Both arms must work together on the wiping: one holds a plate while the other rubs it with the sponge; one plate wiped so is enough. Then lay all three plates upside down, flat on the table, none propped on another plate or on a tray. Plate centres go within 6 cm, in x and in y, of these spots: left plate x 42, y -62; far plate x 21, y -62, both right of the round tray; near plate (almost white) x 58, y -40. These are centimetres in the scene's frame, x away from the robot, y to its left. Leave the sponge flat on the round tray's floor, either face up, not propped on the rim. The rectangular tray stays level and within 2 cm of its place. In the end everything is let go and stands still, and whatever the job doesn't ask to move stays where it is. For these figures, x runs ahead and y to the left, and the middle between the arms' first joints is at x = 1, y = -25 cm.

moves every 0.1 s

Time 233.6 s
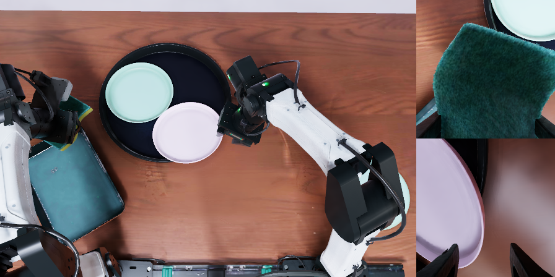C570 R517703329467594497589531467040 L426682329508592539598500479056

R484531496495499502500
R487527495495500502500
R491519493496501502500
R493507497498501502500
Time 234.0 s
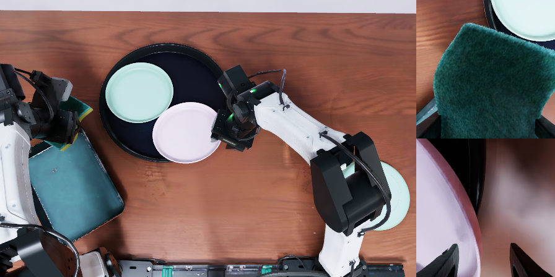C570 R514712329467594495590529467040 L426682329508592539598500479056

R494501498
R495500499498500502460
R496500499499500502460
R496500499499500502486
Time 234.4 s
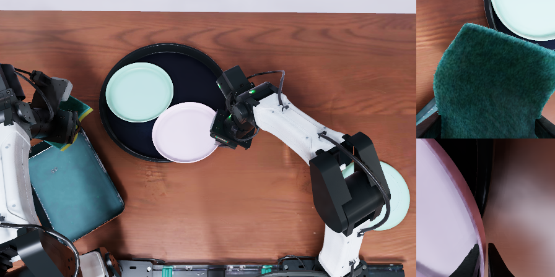C570 R513712329466594495589530467007 L426682329508592539598500479056

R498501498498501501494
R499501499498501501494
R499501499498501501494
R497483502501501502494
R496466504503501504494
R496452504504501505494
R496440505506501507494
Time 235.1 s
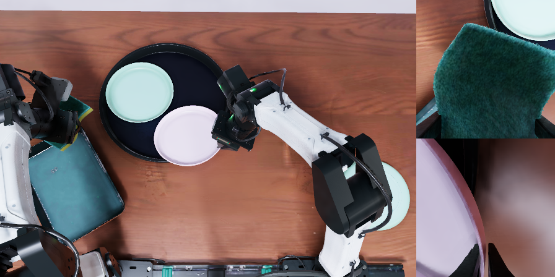C570 R515709326468594490590527465007 L426682329508592539598500479056

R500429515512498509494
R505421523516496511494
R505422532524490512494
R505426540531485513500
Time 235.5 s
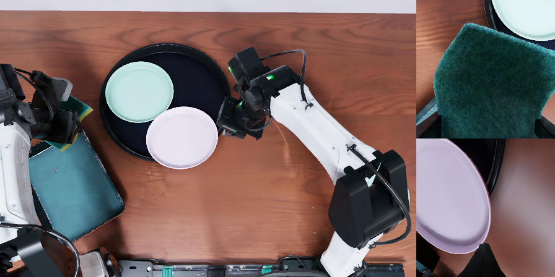C570 R517692330463593500589535473000 L426682329508592539598500479056

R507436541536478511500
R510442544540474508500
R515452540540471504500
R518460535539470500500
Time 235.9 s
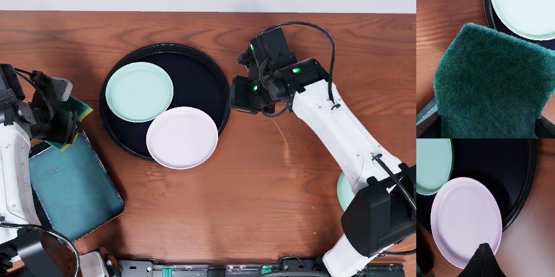C570 R519682343456587521589545502000 L426682329508592539598500479056

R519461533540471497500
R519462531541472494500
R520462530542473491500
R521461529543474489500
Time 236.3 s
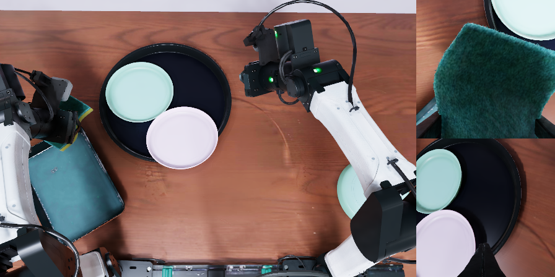C570 R525673358451574546585528545000 L426682329508592539598500479056

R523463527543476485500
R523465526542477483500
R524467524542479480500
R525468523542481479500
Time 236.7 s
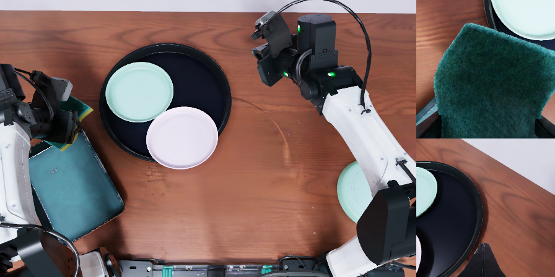C570 R532666370450557566575490565000 L426682329508592539598500479056

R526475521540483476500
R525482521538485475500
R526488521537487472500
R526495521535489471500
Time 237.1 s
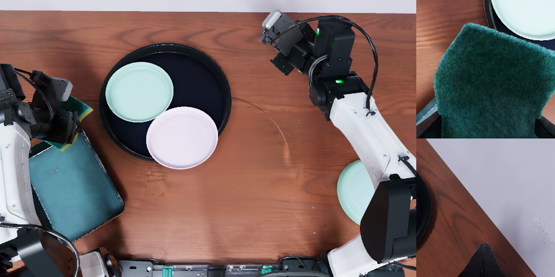C570 R540660379453536581559445559000 L426682329508592539598500479056

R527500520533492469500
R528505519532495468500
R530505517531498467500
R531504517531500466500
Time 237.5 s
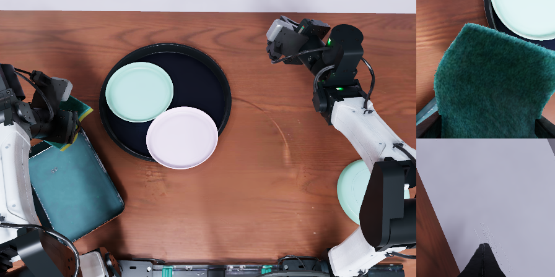C570 R548658386458515589536412532000 L426682329508592539598500479056

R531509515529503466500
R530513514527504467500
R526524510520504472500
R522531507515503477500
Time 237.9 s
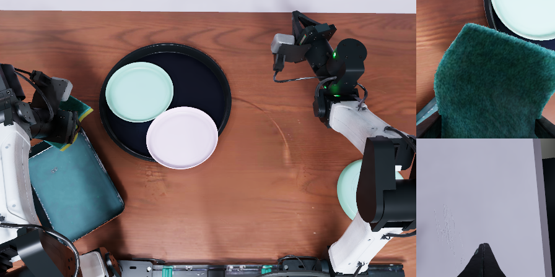C570 R556662390463498593509400502000 L426682329508592539598500479056

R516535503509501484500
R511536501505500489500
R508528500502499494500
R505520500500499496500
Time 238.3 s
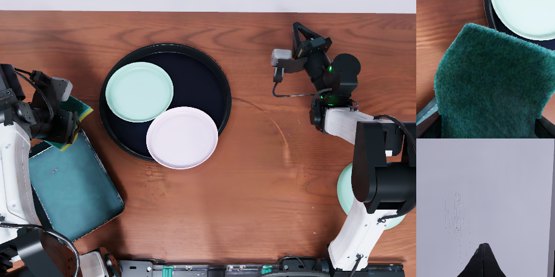C570 R558672391464497593498400496000 L426682329508592539598500479056

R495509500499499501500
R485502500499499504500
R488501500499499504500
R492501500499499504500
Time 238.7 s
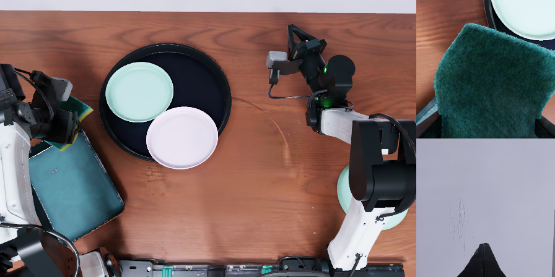C570 R555673390462497593500400497000 L426682329508592539598500479056

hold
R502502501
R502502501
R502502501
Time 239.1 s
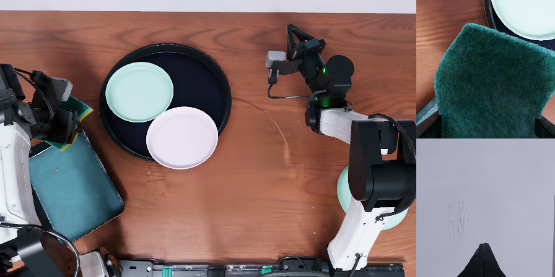C570 R555673390462497593501400497000 L426682329508592539598500479056

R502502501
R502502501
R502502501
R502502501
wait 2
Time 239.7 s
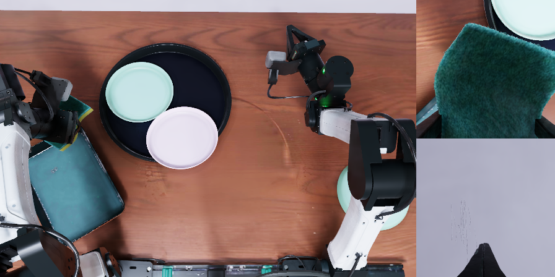C570 R555674391463497593502400497000 L426681329508592539598500479056

hold
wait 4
R501499500500500500514
R500499500500500500510
R500499500500500500506
